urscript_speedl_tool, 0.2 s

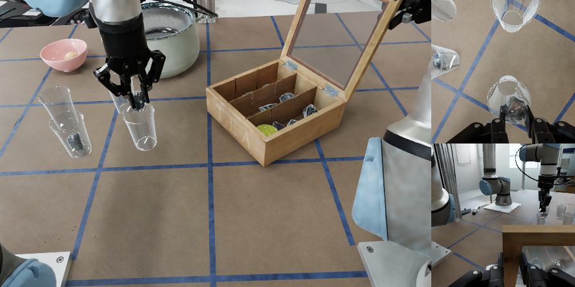R 333 294 621, -80 29 -52, -55 0 84, 24. L -170 404 527, -1 100 -1, 84 1 54, 27. Camera 534, -2 71 70, 100 3 0

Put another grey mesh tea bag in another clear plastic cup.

speedl(in_tool([0.000, 0.000, 0.000, 0.00, 0.00, 0.00]), a=5) # right
rq_move(255) # right
speedl(in_tool([0.000, 0.002, 0.001, 0.01, -0.01, 0.00]), a=5) # left
rq_move(255) # left
